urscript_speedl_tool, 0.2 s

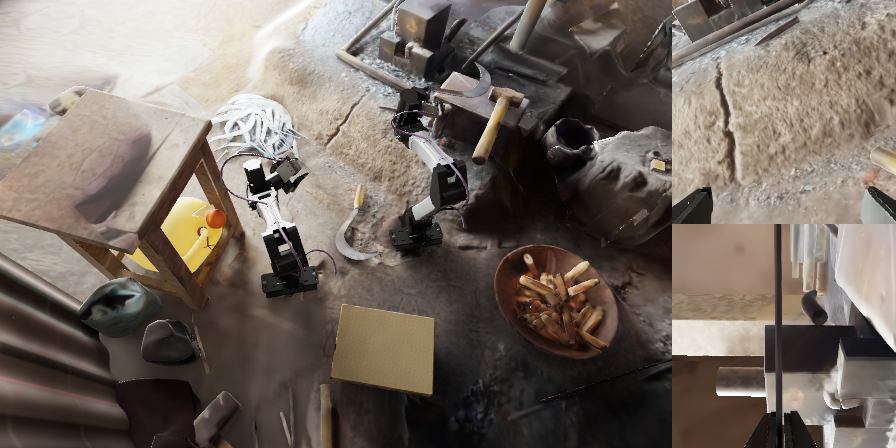R 326 890 1100, 59 -2 81, 2 100 2, 2. L -122 1017 851, 71 15 68, 61 36 -71, 58. Camera 1280, 0 85 52, 100 0 0

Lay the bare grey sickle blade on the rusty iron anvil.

speedl(in_tool([-0.002, 0.004, -0.002, -0.01, -0.01, 0.00]), a=5) # right
rq_move(255) # right
speedl(in_tool([0.003, 0.000, 0.001, 0.02, -0.01, -0.01]), a=5) # left
rq_move(90) # left
